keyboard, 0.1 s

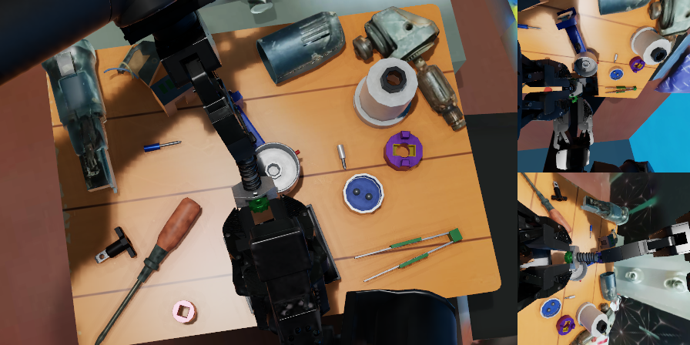R 3 880 126, -20 67 71, 96 -1 27, 24. L -22 852 204, 41 69 -60, 19 -70 -68, 7. Camera 1016, 0 98 19, 100 0 0

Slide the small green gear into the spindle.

R> a1 f1 w2 x11 L> x7
